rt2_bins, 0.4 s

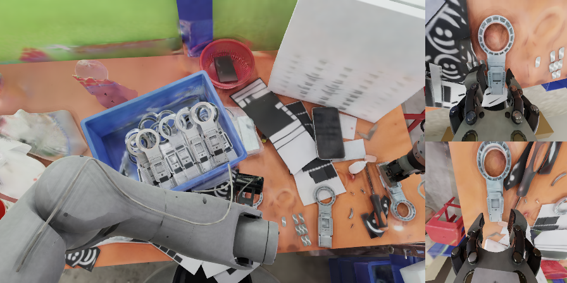R 362 -472 51, -14 -4 -99, -27 96 0, 54. L 244 -83 17, 19 -11 -98, -17 -98 8, 39. Camera 198 13 851, 30 0 -95, 1 -100 0

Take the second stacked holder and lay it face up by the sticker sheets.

0 128 128 129 128 128 128 141 129 127 128 128 128 128 213
